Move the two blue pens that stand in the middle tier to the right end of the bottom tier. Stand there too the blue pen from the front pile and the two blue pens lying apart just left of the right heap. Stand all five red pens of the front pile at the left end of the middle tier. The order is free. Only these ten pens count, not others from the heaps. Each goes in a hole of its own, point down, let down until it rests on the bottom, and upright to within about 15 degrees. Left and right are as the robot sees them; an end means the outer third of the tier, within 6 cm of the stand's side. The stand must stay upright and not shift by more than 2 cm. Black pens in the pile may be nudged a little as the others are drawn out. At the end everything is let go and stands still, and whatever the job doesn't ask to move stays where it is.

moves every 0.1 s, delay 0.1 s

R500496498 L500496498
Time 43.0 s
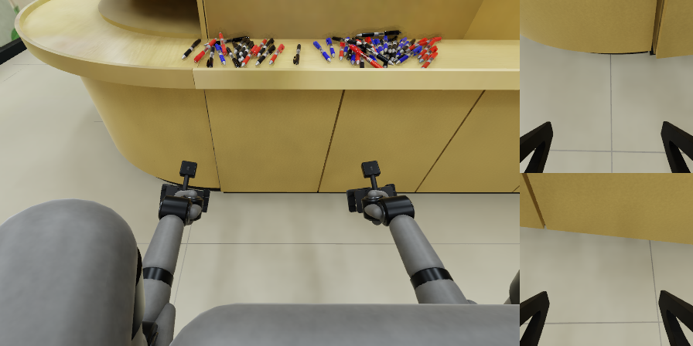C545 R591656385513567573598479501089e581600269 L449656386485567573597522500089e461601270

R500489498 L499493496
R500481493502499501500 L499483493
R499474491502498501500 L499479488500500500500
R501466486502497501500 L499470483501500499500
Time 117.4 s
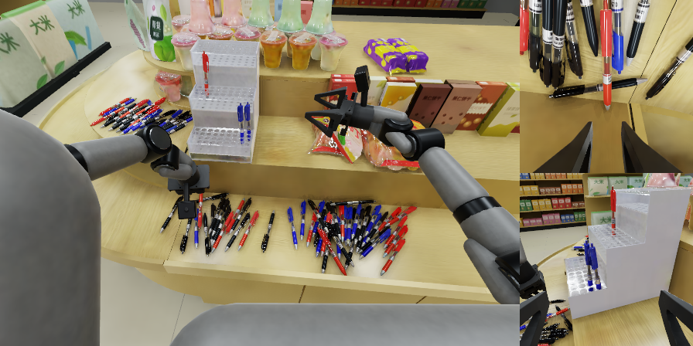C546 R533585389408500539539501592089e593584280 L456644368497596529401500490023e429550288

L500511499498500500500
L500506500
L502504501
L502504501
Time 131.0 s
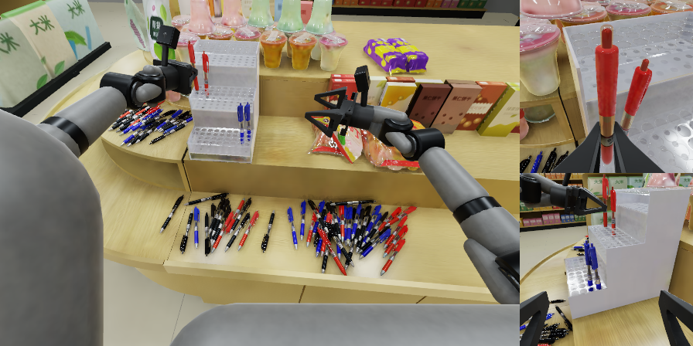C546 R533585389408500539539501592089e593584280 L458579421539526588591502459010e432552292

L502509499
L502508500
L502509500
L502508500
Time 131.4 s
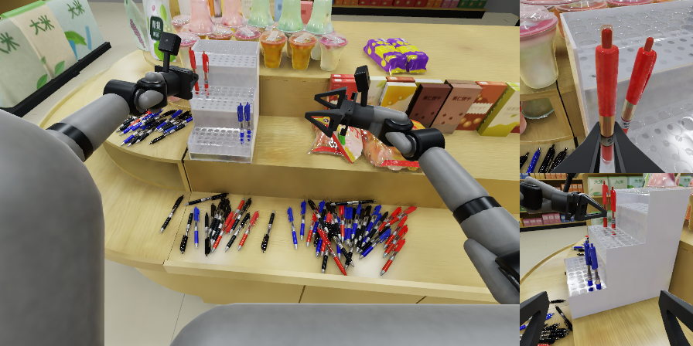C546 R533585389408500539539501592089e593584280 L458582421539526588591502459010e433554292

L502506500
L501505499
L502503499
L502503499
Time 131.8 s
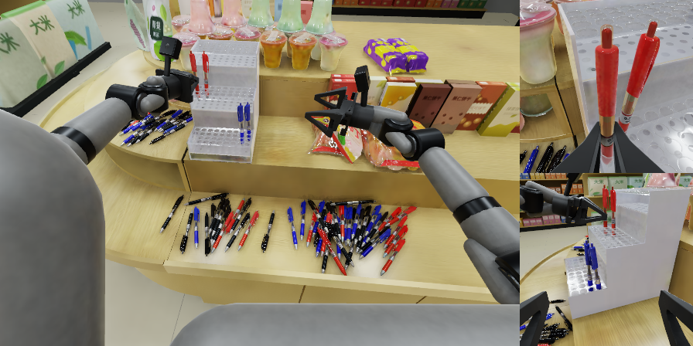C546 R533585389408500539539501592089e593584280 L458584421539526588591502459010e433555292

L502502500
L502502500
L501501500
L501501499
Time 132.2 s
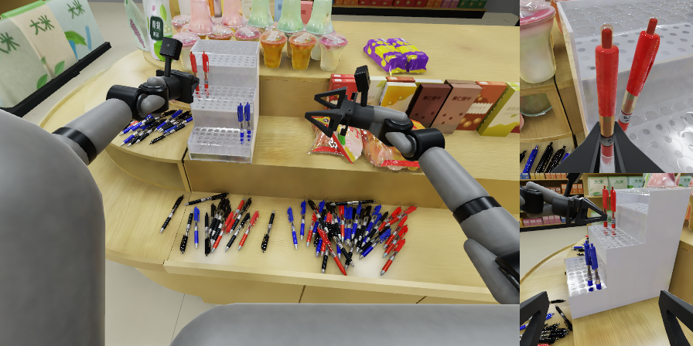C546 R533585389408500539539501592089e593584280 L458584421539526588591502459010e434555292

hold
hold
hold
hold
